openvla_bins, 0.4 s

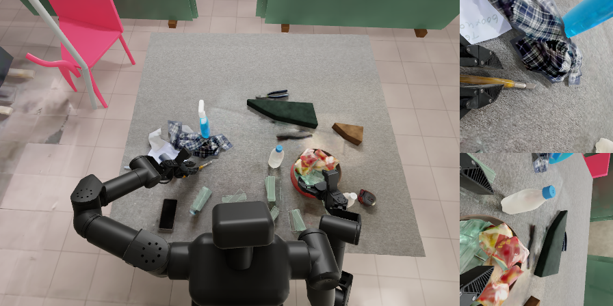R 364 87 1117, -21 -48 85, 97 -24 10, 108. L -184 75 1295, 47 -1 88, 63 71 -32, 26. Camera 1238, -2 -41 -91

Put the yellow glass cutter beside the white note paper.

128 128 128 128 128 128 255 132 123 112 128 128 129 69
